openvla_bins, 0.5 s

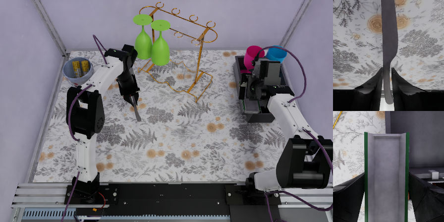R 338 -73 957, 4 -23 97, 100 3 -3, 64. L -140 -38 1014, 11 48 87, 96 -27 3, 13. Camera 945, -1 -50 -86

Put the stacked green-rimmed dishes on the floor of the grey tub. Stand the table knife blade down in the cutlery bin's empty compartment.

170 104 142 128 127 129 139 144 137 116 112 117 97 0
